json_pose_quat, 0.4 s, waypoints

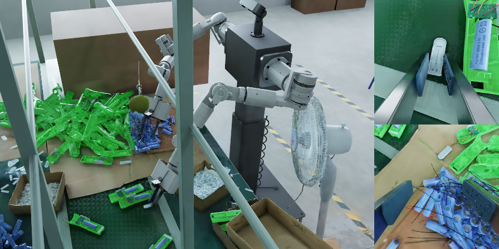R 546 -77 115, 47 33 -81, 56 -83 -1, 72. L 629 304 6, 58 22 -78, 27 -96 -6, 20. Camera 912 1537 1289, -28 -78 -56, -94 34 0
{"right": {"position": [0.546, -0.077, 0.115], "rotation": [0.095, -0.910, -0.280, -0.290], "gripper": 0.072}, "left": {"position": [0.629, 0.304, 0.006], "rotation": [0.074, -0.936, -0.121, -0.322], "gripper": 0.020}}

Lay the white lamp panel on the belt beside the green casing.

{"left": {"rotation": [0.073, -0.936, -0.123, -0.322], "gripper": 0.033}}
